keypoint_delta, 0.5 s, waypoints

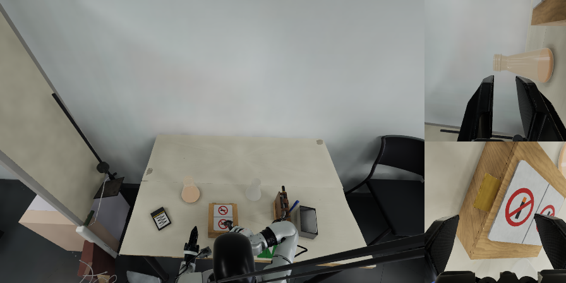R 67 982 351, -35 83 43, -37 -54 76, 73. L -81 960 351, 16 -9 98, 1 100 9, 21. Camera 1077, 0 73 68, 100 1 0

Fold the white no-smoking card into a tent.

R491505504521502513504493510 L500500500500495499500504500
